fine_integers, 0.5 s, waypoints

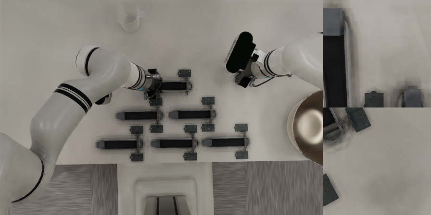R 414 -231 27, 5 4 -100, 91 -42 3, 13. L 382 25 21, 0 -31 -95, 100 0 0, 30. Camera 295 20 720, 3 0 -100, -2 -100 0
41423,-23096,2693,-26403,-16893,-1003,1251,38169,2529,2106,20550,20526,-3230,3012

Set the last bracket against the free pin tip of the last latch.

39184,-18505,6806,-28936,-12252,-864,708,38169,2530,2106,20550,20534,-3234,0
